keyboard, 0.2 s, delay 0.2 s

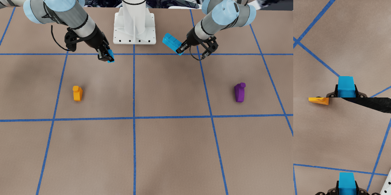R -137 600 461, 34 94 5, -14 0 99, 31. L 204 650 558, -28 93 25, -67 0 -74, 32. Camera 781, 4 92 40, 100 -5 0

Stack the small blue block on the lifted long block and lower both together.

R> a1 r2 s2 x31 L> a10 s6 q2 x32
